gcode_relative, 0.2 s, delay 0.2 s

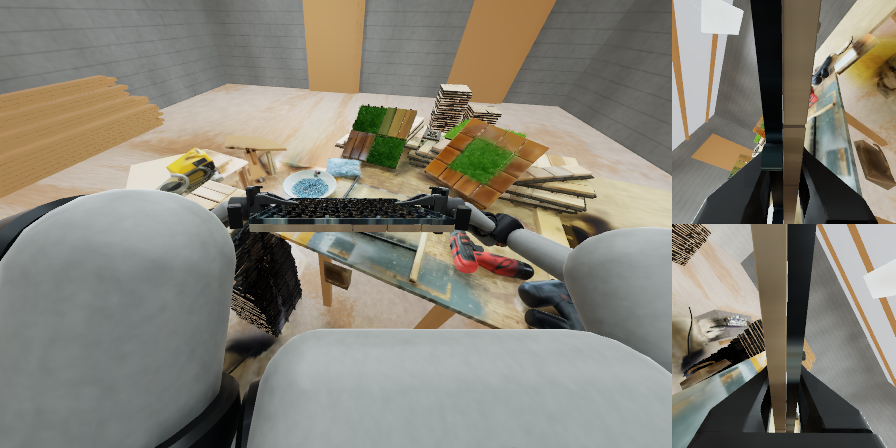R 410 -86 233, 0 100 1, 54 -1 84, 23. L 409 158 235, 0 -100 0, -55 0 -84, 23. Base. Camera 68 62 543, 69 0 -72, 0 -100 0

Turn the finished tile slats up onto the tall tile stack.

T1 G91 G1 X0.0 Y0.3 Z-0.1 A0.0 B8.3 C-0.4 S0.0
T2 G91 G1 X-0.4 Y-0.5 Z-0.6 A0.1 B8.3 C0.2 S0.0
